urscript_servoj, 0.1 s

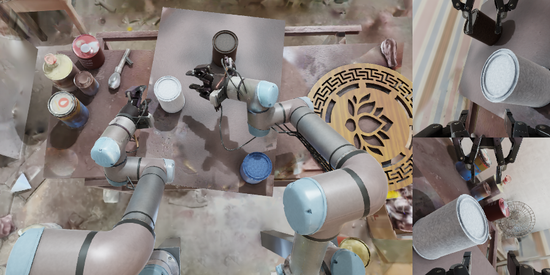R joints 101 -55 98 -184 -47 86, 670 144 200, 43 77 -48, 58 17 80, 50. L joints 83 -74 129 -203 -102 -103, 622 311 196, 80 -29 -53, -59 -17 -79, 50. Camera 214 160 1171, 24 -6 -97, -7 -100 4
servoj([1.7627, -0.9589, 1.7167, -3.2059, -0.8279, 1.5091]) # right
rq_move(110) # right
servoj([1.4493, -1.2833, 2.2504, -3.5428, -1.7737, -1.8007]) # left
rq_move(109) # left

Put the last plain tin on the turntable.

servoj([1.7551, -1.0248, 1.6946, -3.1137, -0.8219, 1.5029]) # right
servoj([1.4612, -1.3875, 2.2199, -3.4079, -1.7836, -1.7942]) # left
